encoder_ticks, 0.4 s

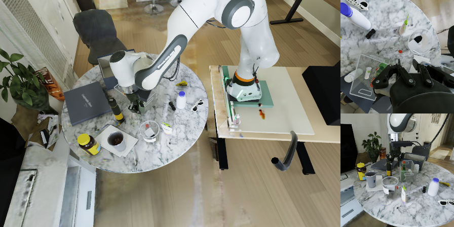R joints 16 31 6 -98 2 125 33, 595 253 201, -13 5 -99, 22 97 2, 48. Camera 397 767 967, 3 -54 -84, -100 -6 0
2231,2405,2116,937,2075,3466,2419,48

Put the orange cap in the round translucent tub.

2217,2545,2107,977,2147,3524,2519,47
